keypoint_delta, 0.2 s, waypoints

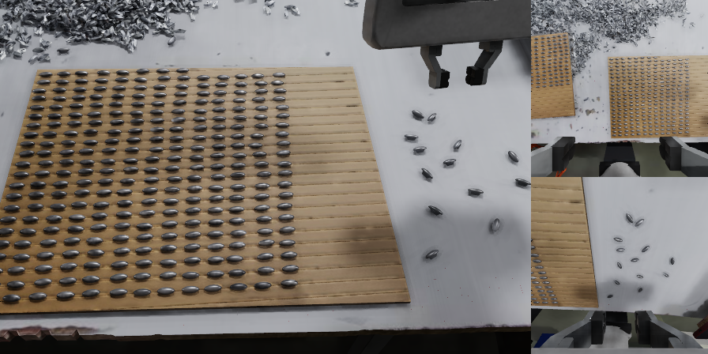R 213 356 375, 8 85 -52, 99 -2 12, 27. L -258 182 325, 0 100 1, 100 0 2, 78. Camera 499, 2 83 56, 100 -3 0

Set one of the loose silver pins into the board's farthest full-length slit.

R498539516501485479510485483
